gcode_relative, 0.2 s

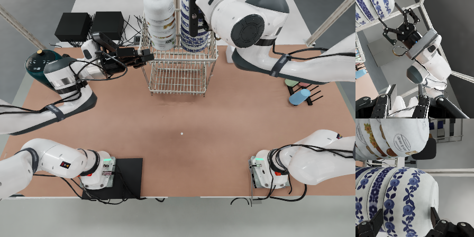R 569 -81 585, 92 18 -34, 33 6 94, 76. L 341 126 549, 8 -98 19, -42 14 90, 39. Camera -55 18 936, 36 1 -93, -1 -100 -2

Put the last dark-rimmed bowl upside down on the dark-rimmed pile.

T1 G91 G1 X1.1 Y0.1 Z-1.0 A0.0 B0.0 C0.0 S89.6
T2 G91 G1 X0.0 Y0.0 Z0.0 A0.0 B0.0 C0.0 S39.8
